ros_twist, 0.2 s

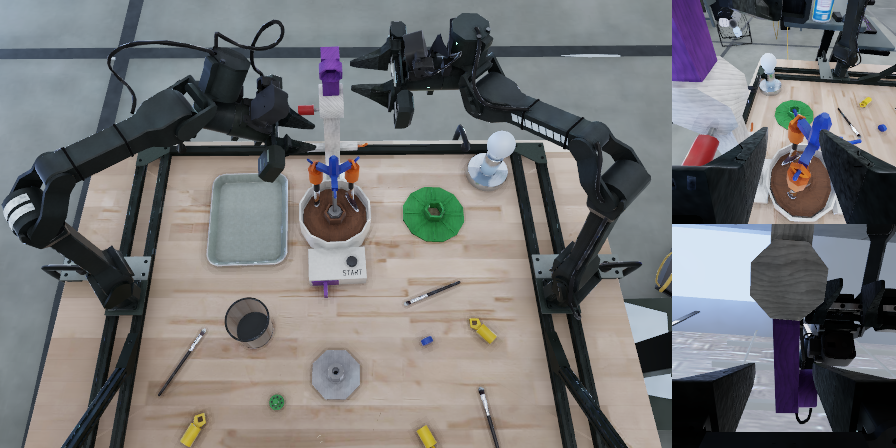R 292 -28 368, -3 100 0, -100 -3 -8, 47. L 211 59 303, 8 -88 -48, -100 -7 -4, 40. Camera -294 4 1020, 42 1 -91, 0 -100 -1

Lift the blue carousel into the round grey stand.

right_twist: {linear: {x: 0.000, y: 0.000, z: 0.000}, angular: {x: 0.00, y: 0.00, z: 0.00}}
right_gripper: {position: 0.048}
left_twist: {linear: {x: -0.116, y: -0.079, z: -0.080}, angular: {x: -0.07, y: 0.09, z: -0.08}}
left_gripper: {position: 0.040}
